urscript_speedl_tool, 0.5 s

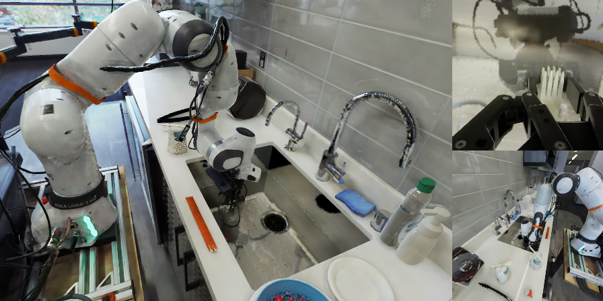R 55 793 755, -10 99 -4, -50 -2 87, 38. Camera 809, 3 57 82, 100 -5 0

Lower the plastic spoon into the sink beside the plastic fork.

speedl(in_tool([0.000, 0.000, -0.001, -0.01, 0.00, 0.00]), a=5)
rq_move(145)
